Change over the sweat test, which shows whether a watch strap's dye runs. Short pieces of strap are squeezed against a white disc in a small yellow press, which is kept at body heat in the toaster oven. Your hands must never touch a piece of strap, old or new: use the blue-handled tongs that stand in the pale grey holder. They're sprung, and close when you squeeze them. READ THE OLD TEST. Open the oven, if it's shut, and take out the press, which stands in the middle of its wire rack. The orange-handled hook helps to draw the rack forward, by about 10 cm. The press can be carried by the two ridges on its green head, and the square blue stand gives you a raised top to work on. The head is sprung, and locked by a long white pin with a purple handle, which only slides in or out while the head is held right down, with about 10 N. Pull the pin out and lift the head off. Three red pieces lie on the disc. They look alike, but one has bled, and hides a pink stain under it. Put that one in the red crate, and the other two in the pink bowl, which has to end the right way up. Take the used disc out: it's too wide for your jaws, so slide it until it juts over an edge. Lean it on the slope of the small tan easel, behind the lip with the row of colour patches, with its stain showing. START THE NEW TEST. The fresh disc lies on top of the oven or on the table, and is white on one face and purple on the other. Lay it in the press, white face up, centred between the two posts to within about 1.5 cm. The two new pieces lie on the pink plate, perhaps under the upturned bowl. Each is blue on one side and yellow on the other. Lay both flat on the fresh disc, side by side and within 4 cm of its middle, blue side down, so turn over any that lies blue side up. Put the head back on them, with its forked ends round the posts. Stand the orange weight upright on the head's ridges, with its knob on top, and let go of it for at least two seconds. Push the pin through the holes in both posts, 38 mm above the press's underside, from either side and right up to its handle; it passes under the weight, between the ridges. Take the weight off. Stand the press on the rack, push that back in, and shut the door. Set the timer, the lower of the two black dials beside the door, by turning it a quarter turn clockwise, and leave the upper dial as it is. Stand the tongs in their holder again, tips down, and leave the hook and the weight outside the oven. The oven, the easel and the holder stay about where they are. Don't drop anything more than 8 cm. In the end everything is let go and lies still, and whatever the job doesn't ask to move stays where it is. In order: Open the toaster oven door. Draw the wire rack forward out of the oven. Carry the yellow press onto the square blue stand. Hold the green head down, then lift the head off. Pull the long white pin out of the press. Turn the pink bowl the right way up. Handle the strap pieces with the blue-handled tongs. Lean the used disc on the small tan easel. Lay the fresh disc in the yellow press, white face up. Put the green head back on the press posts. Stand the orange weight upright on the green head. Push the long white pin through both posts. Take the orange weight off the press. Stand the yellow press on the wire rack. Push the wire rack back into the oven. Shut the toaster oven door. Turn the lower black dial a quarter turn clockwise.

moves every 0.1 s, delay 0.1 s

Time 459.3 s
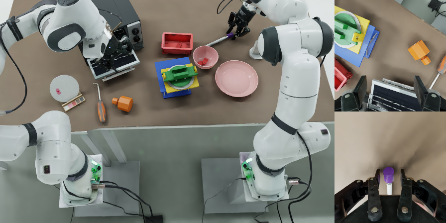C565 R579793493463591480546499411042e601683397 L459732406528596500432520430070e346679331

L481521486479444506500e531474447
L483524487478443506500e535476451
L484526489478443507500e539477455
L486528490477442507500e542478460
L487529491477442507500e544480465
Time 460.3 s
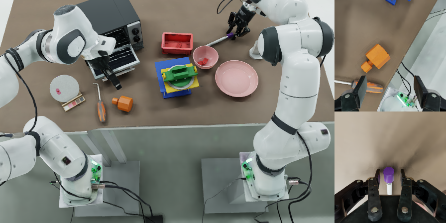C565 R579793493463591480546499411042e601683397 L450749396531593479559464428070e374664305

L491530497474446508500e542488494
L492529498474447507500e540489498
L493528499474448507500e538491501
L493527500474450506500e536492504
L493525500474452506500e533492507
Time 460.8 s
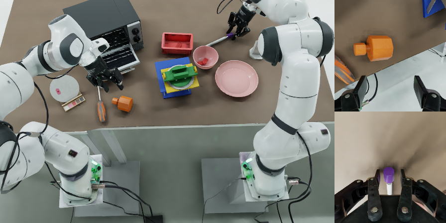C565 R579793493463591480546499411042e601683397 L448760395543586473589455497070e389660304

L493524501474455505500e530493509
L493522501475457505500e527494511
L494521501475460504500e524495512
L494520501476462504500e521496513
L495518502477465503500e519496513
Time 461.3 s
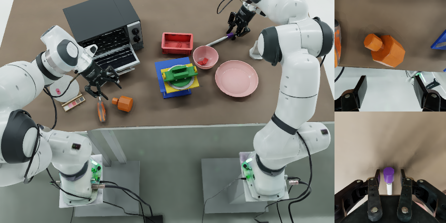C565 R579793493463591480546499411042e600683397 L446769396557578474571470564070e401657309

L495516502479468503500e516497512
L495514502480471502500e514497511
L496512501482474502500e512498510
L496511500484478501500e510499508
L497509500487481501500e508499507
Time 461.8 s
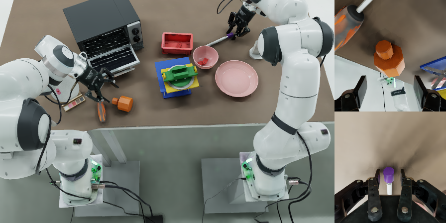C565 R579793493463591480546499411042e600683397 L444774398565573479541489591070e406656314

L498507500489485501500e506499505
L499505499491489501500e504500503
L500503498494492501500e503500501
L500502498496496501500e502500499
L501501497497498501500
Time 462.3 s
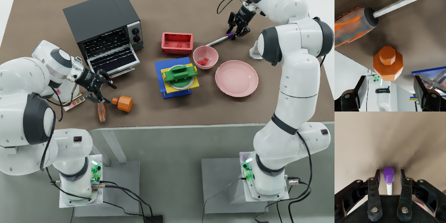C565 R579793493463591480546499411042e600683397 L443776398569570482528498596070e407655317

L501500497
L501500497
L501500498
L501500498
L500499498
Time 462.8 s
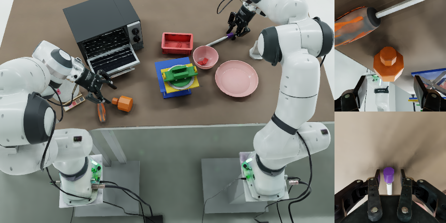C565 R579793493463591480546499411042e600683397 L443776398568571481527500596070e408655317

hold
hold
hold
hold
hold
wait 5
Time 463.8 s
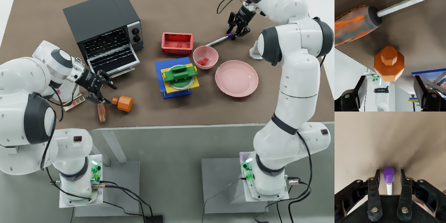C565 R579793493463591480546499411042e600683397 L443776398568570481527501596070e408655317

L500499500501500500514
L499500500501500500514
L500500500501500500513
L500500500
L500500500
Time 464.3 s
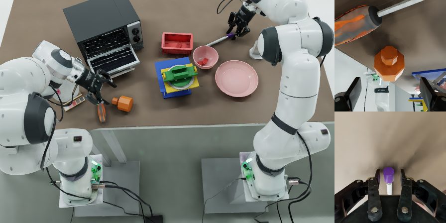C565 R579793493463591480546499411042e600683397 L443776398568570481527500596084e408655317

L500500500
L500500500
L500500500
L500500500
L500500499
L506507497
L513514495
L520521494
L524523494
L521520496
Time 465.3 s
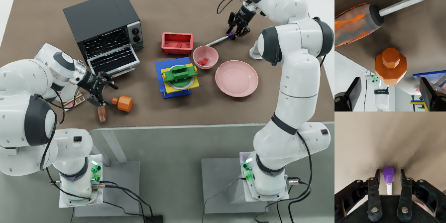C565 R579793493463591480546499411042e600683397 L446780396568571482526499597084e408655317

L519519498
L517517500
L516517501
L514515501
L513515501
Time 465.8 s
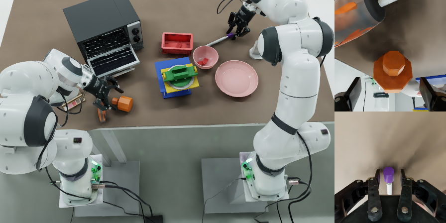C565 R579793493463591480546499411042e600683397 L450783394568571482526499597084e408655318

L512514501
L513514501
L513514501
L513514500
L511512501
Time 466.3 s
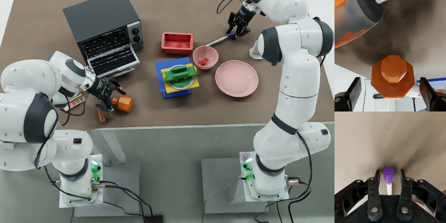C565 R579793493463591480546499411042e600683397 L453786394568571482526499597084e409655320

L510510501
L508509502
L508508503
L507507503
L507507503
